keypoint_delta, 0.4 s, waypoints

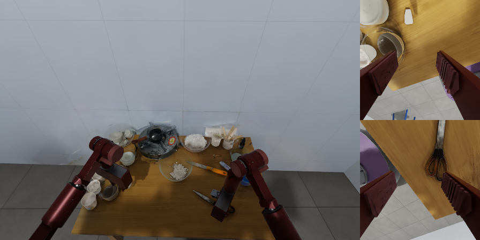R 170 746 268, 0 100 0, 54 0 84, 57. L -279 748 361, 0 100 -1, 90 0 -44, 48. Base. Camera 892, 0 69 73, 100 0 0

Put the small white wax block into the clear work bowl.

R500500500503500504498500496 L500500500496500502504500498 B520499500
